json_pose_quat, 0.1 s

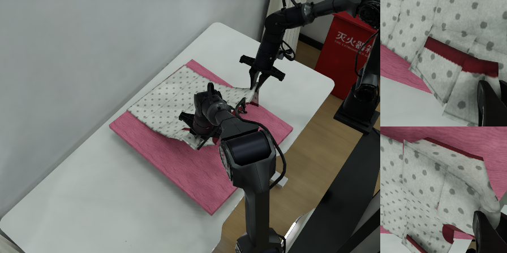R 282 -152 244, -2 34 -94, -100 -7 -1, 12. L 324 84 213, 16 -10 -98, -97 -18 -14, 12. Camera -43 617 1222, 34 -44 -83, -80 -60 -1
{"right": {"position": [0.282, -0.152, 0.244], "rotation": [0.121, -0.719, 0.673, 0.124], "gripper": 0.012}, "left": {"position": [0.324, 0.084, 0.213], "rotation": [0.013, -0.762, 0.641, -0.092], "gripper": 0.012}}

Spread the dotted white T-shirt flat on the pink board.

{"right": {"position": [0.261, -0.137, 0.214], "rotation": [0.113, -0.720, 0.673, 0.132], "gripper": 0.000}, "left": {"position": [0.305, 0.097, 0.190], "rotation": [-0.044, -0.769, 0.634, -0.074], "gripper": 0.000}}
